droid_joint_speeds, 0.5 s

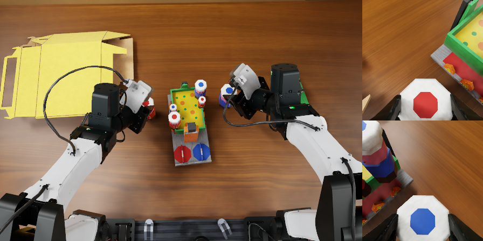R joints 5 88 47 -7 -31 -32, 370 -124 120, 51 57 -65, 75 -66 1, 44. L joints -11 81 38 -2 18 18, 342 123 106, 59 -45 -68, -60 -80 0, 44. Camera 28 21 917, 31 0 -95, -1 -100 0

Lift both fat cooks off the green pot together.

[0.04, 0.02, -0.03, 0.06, 0.00, 0.00, 0.65, -0.03, 0.00, 0.00, 0.00, -0.01, 0.00, 0.66]
